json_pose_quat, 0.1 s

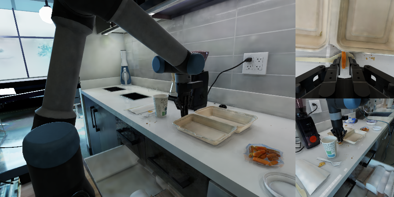R 572 79 42, -1 -6 -100, -100 -9 1, 16. Camera -17 -426 316, 57 79 -24, 80 -60 -5
{"arm": {"position": [0.572, 0.079, 0.042], "rotation": [0.025, 0.738, -0.674, 0.020], "gripper": 0.016}}

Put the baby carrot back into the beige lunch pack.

{"arm": {"position": [0.573, 0.080, 0.046], "rotation": [0.023, 0.738, -0.674, 0.022]}}
